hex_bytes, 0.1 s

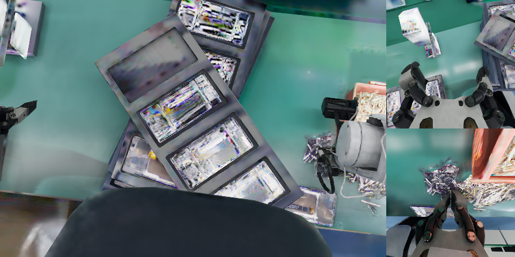R 304 1038 105, 0 100 0, 99 0 -11, 1. L -344 821 216, 28 60 75, 93 2 -36, 120. Camera 1056, 0 99 17, 100 0 0

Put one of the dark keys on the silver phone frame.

7B07E47E27FE7FB842FFF800800800800800800000
